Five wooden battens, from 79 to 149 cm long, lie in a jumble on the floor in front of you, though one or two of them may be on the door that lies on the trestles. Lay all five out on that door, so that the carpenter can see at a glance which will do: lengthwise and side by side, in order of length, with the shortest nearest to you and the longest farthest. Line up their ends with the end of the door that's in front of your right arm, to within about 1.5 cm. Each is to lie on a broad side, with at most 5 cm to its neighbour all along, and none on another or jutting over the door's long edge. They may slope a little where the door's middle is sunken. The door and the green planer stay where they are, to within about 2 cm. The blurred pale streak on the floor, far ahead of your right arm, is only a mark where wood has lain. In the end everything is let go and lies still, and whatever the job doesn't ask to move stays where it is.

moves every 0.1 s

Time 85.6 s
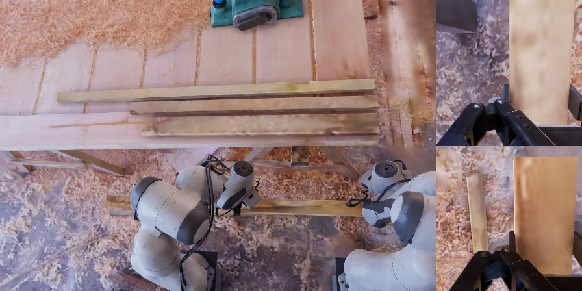C569 R611887309518596478493479403062e595723270 L463889317482596481505521598062e437726283

R484426492504498496490 L487422492504500501490
R483418491505498496490 L486413492505500501490
R481412492506498496490 L484406493505500501490
R478404491507497496490 L481397492506500500490
R477399491507497497490 L480392491507500500490
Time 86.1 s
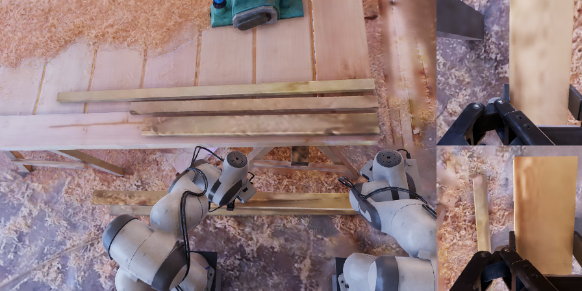C569 R607858311520596479493480402062e578718238 L459862318481597482505519598062e425718256

R475397490508497498490 L479389489508500499490
R474397490508497498490 L478388488508500499490
R474398493508497499490 L478389491508500498490
R474400495508498499490 L479390494508500498490
R474404503507498500490 L478393503507500498490
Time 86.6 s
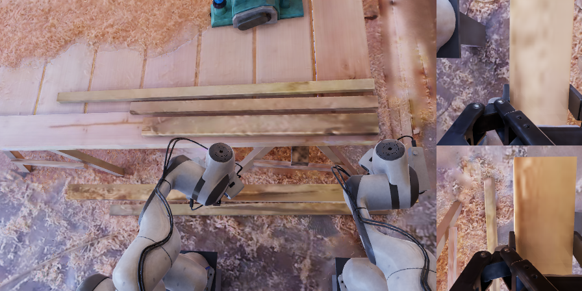C569 R600821311523596487494488401062e574726206 L452825318482598489504512599062e411721225

R472408510506498501490 L477396511507500499490
R472415520505498501490 L477403521506500499490
R471421527504498501490e506492514 L476410528505500500490
R471429536503499500490e505484529 L476419538503501501490
R471435543502499500490 L476425546502501501490
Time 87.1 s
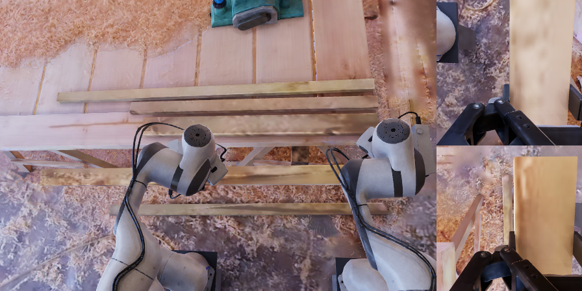C569 R592790322523597496495497400062e575726205 L444794327484599497503504600062e408724219

R471442554 L476432557501501501490
R471447562500499500490 L476437566501501501490
R471453572 L476443577
R471458579499500499490 L477448584500501502490
R472466585 L478456591
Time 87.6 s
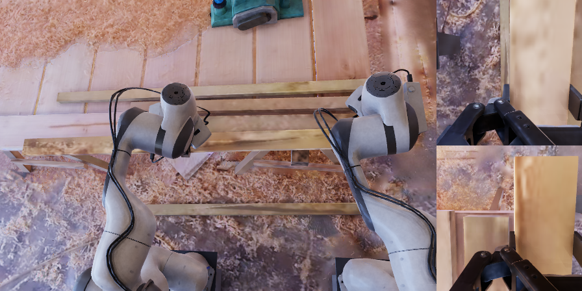C569 R584772347521598500496501400062e577719228 L435776352485599500503500600062e413719237

R474472590 L479462595
R475480592498500498490 L481471597499501502490
R476486594 L482478598
R478493590 L484484594
R480497586498500497490 L486489590
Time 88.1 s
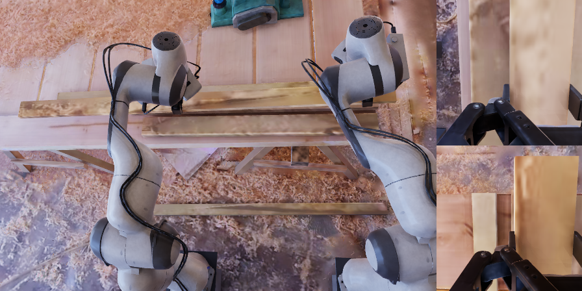C569 R578769381521598500496500400062e580720264 L429772386484599500503500600062e421719268

R481501578498500497490 L487493583
R481503572499500497490 L487495577
R482506564499500497490 L488498568
R483508558499500497490 L489501561
R484512547499500497490 L490504550
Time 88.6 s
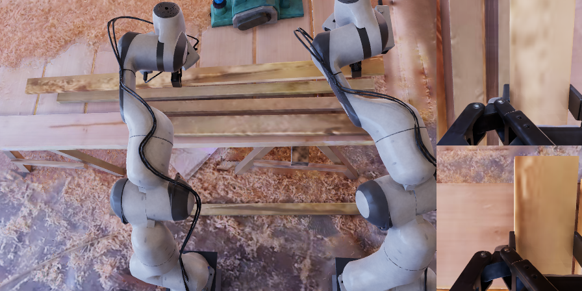C569 R575775407520598498496499400062e581735294 L426778412484599499503502600062e426730295

R485515539 L492506542
R488517527 L494506530
R490516518500500497490 L496504520
R492510508500500496490 L498499511
R493504502501500496490 L499495505
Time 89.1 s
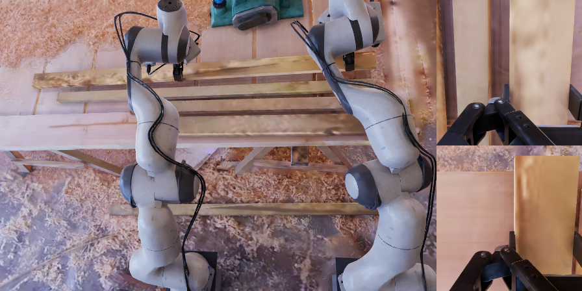C569 R573785417519598496496497400062e578748307 L425788422484599497503504600062e426738307

R494496498502500495490 L500488503503501501490
R494492497502500495490 L500484502503501501490
R494491497502500495490 L500482501503501501490
R494491497502500495490 L500482501503501501490
R494491497502500495490 L500482501503501501490
R494491497502500495490 L500482501503501501490
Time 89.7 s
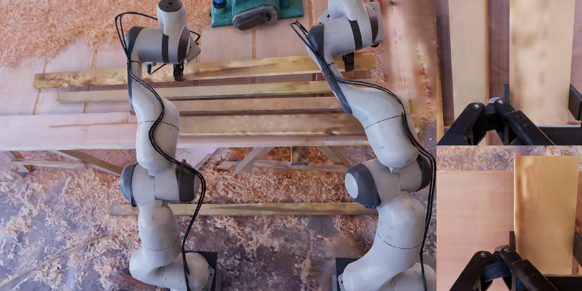C569 R573785418519598496496497400062e578748307 L425788423484599497503503600062e426739307

R494492496502500495490 L500484500503501501490
R494495496501500496490 L501487499
R496498496 L502491497
R497501496 L504495497
R498503496 L505499497
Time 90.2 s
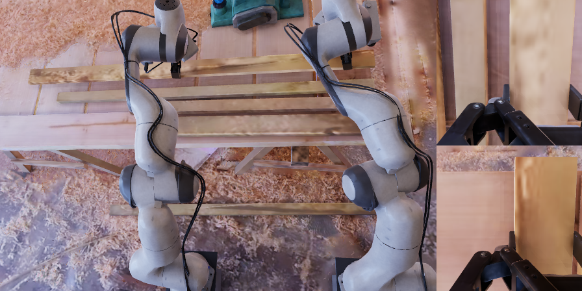C569 R572783417524597498496499400062e576747306 L424785423483599500504501600062e426738306

R498503496 L505501497
R497503497 L504501497
R497502498 L503502497
R496501498 L503501497
R496500499 L503501498
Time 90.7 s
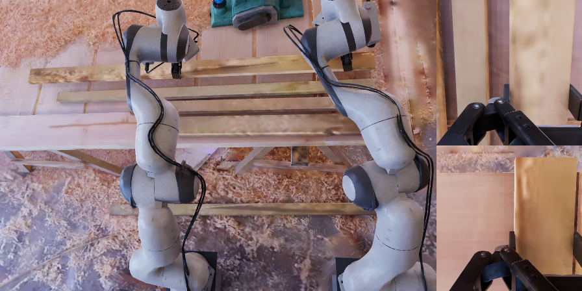C569 R572784417525597497496498400062e576747306 L424785423482598499504501600062e427738306

R496500500 L503501499
R496500500 L503500499
R496500501 L503501500
R496500501 L503501500
R496500501 L503501500
R496500501 L503501500
R496499502 L503501501
R496499502 L503500501
R496499502 L503501501
R495504501 L502505500
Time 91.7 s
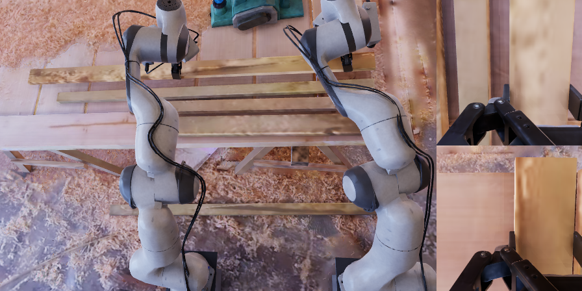C569 R572784416525597497496498400062e576746305 L424785422482598499504502600062e427738306

R495509501 L502510500
R494515501 L501516500
R494518501 L501520500
R494517501 L501519499
R495515500501500503490 L501517499
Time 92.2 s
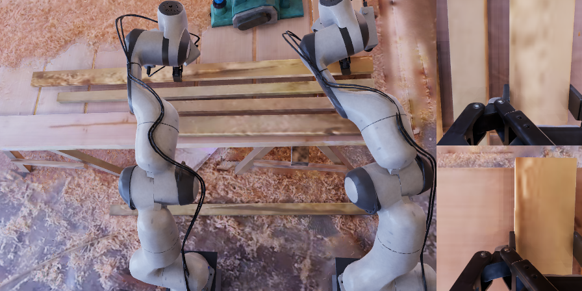C569 R572790416526597496496497400062e577744304 L424790422482598499504502600062e426737305

R495511500501500503490 L502513499
R495508501501500503490 L502510499
R495504501501500503490 L501506500
R495502502501500503490 L501503500
R494502502501500503490 L501503500
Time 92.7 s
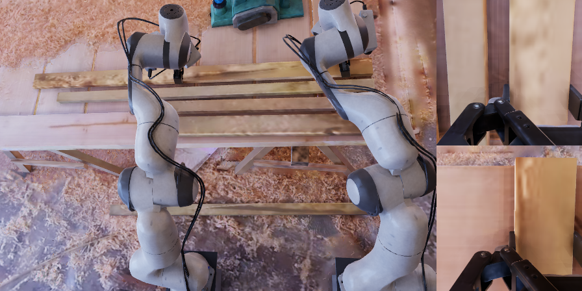C569 R572792415526597497496498400062e578742302 L424793422482598499504502600062e426736304

R494502502501500503490 L501503500
R494502502501500503514 L501503501500499499514
R494502503500500503513 L501503501500499499513
R494502503500500503513 L501503500500499499513
R500501503501500501507 L499505500500499500507
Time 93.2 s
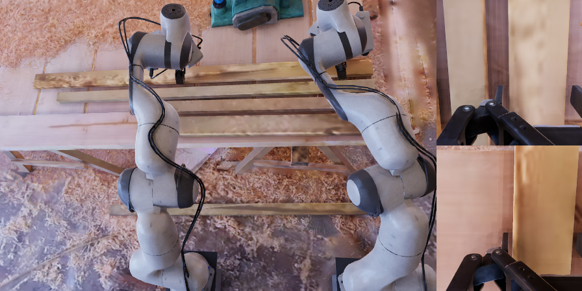C569 R568792415523597497498498400075e578742302 L426791422483599501506500600075e427735303

R508500504 L492510500
R512500504 L489513501498497500500
R511499503 L490511501
R507498502 L492507503
R503498502 L496504504
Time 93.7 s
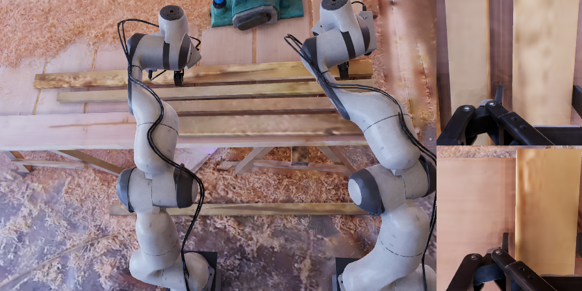C569 R571793416522597497496498400075e579742302 L424793421483599499504502600075e426735303

R501498501 L500502504
R501498501 L502500503
R501498501 L502498503
R501498501 L502498502
L501498502
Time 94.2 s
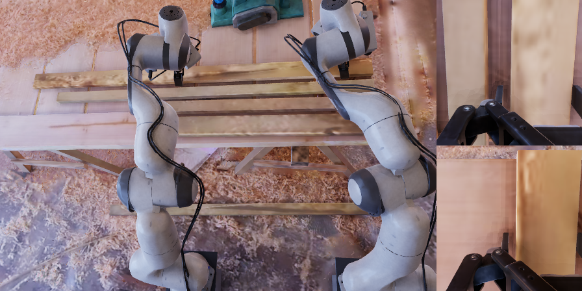C569 R571792416523597498496498400075e579742302 L424794422483599499503502600075e426735303

L501498502
hold
hold
hold
hold
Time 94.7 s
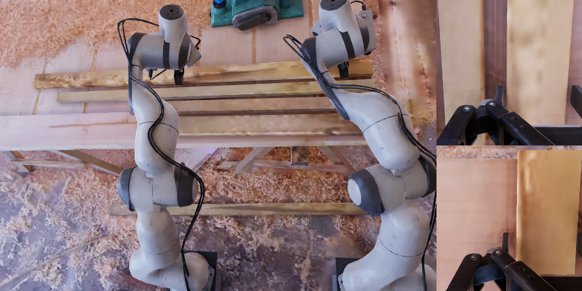C569 R571792416523597498497499400075e579742302 L424793423483599500503501600075e426736304

L500500497
L500500497
L500500497
L500500497
L500499497
L500499498
hold
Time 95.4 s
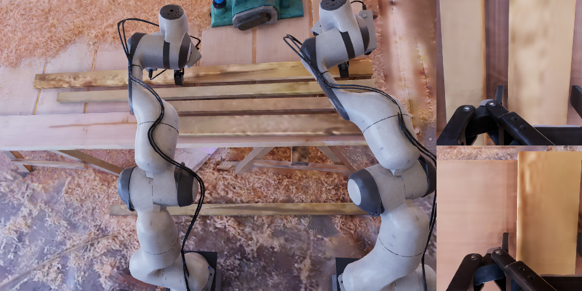C569 R571792416524597498496499400075e578742302 L424794422483599499503502600075e426736304

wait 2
R500491500502500500500 L500490500503500500500
R500481500504500500500 L500480500505500500500
R500471499507500500500 L500470499508500500500
R501464497509500500500 L501463497510500500500
R507467490508500501500 L504466487509500500500
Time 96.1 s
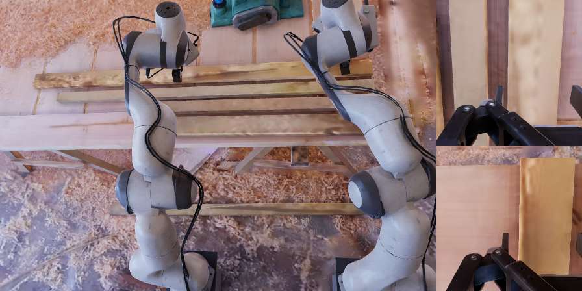C569 R571784417523597504497505400075e579739299 L424785422484599504503496600075e426733300

R513474481506500501500 L507472476508500501500
R523484468504500502500 L512480457506500501500
R530490456503500503500 L515484442505500502500
R538495443502499503510 L519486424504501502511
R543497433501499503510 L522487412504501502511
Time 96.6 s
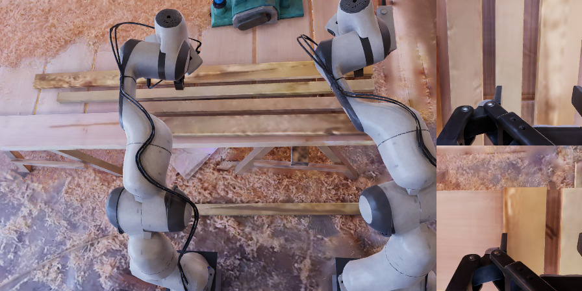C569 R579776408521597509496510401081e582729285 L430775407485599508503492600082e424724283

R545501425501499504508 L524491404504501502509
R544505422501499504500 L524496400504501502500
R543513421501499504500 L524504399504501501500
R541519421501499504500 L524511400504501501500
R539527422501499504500 L523519402503500501500
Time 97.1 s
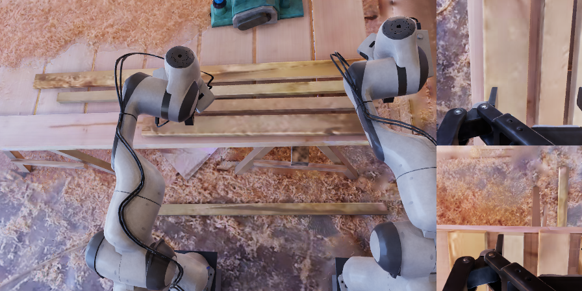C569 R596776384517598508496508400085e583718260 L441771373486599508503492600086e418717253

R537532423502499505500 L523525404
R534539425502499505500 L524533407502500500500
R532544427502499505500 L525538409501500499500
R529551429502498505500 L526548414500500498500
R527556432502498505500 L525555419499500497500
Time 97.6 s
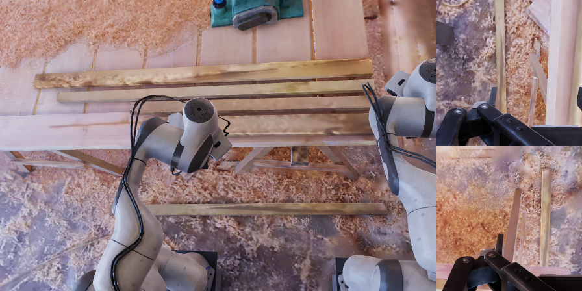C569 R611789359511599506496506400085e580717238 L451781339486599505504495600086e410720228

R523563437502498505500 L523567429499500497500
R520568441502499505500 L523575439500500496500
R515572448502499504500 L521584453500499496500
R512574454501499504500 L519590462500499496500
R508575461501499504500 L517594472500499496500
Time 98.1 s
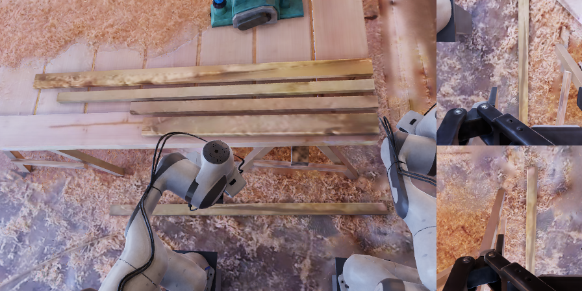C569 R619815340505600503496503400085e579718228 L460807318488599499504501600086e404725218

R506575466502499504500 L515596479499499496500
R504576471502499503500 L514597485499499497500
R504578474501500503500 L513598489499499497500
R504580478501500503500 L512599493
R504582481500500503500 L511600495499500499500
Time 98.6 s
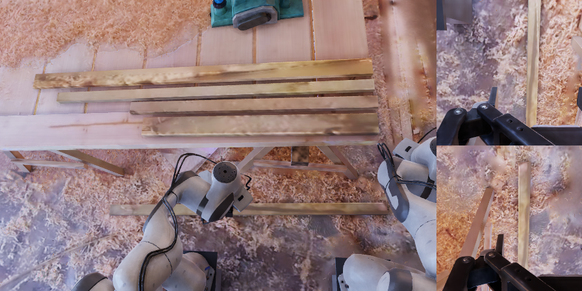C569 R620844329501600503497503400085e582717234 L464842313492600497503503600086e409721228

R504584485500500503500 L509600497
R503586487500500503500 L508601498
R502583491499500503500 L506596500
R501579493 L503592502
R501574497499499502500 L500585504
